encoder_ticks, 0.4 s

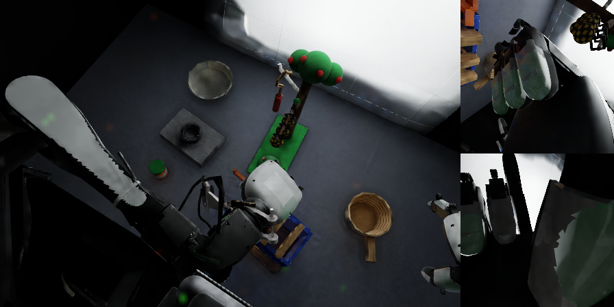R joints -37 -26 46 2 25 -67, 421 -273 185, 10 39 -91, -92 -33 -24, 95, tips 29 132 73, 30 10 82, 22 75 8, 38 73 -4, 53 71 -16. L joints 16 -81 28 -97 -82 157, 318 18 141, -5 -28 -96, 98 -19 1, 89, tips 21 -130 80, 22 -16 85, 19 -74 16, 36 -73 4, 52 -73 -8. Camera 186 16 740, 32 19 -93, 51 -86 0
1627,1752,2570,2070,2331,1288,95,29,132,73,30,10,82,22,75,8,38,73,-4,53,71,-16,2235,1132,2368,945,1117,3834,89,21,-130,80,22,-16,85,19,-74,16,36,-73,4,52,-73,-8

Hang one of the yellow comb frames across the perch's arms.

1629,1752,2575,2060,2331,1298,95,29,132,73,30,10,82,22,75,8,38,73,-4,53,71,-16,2312,1112,2394,1004,1125,3794,67,22,-128,81,22,-17,85,19,-74,16,36,-73,4,52,-73,-8
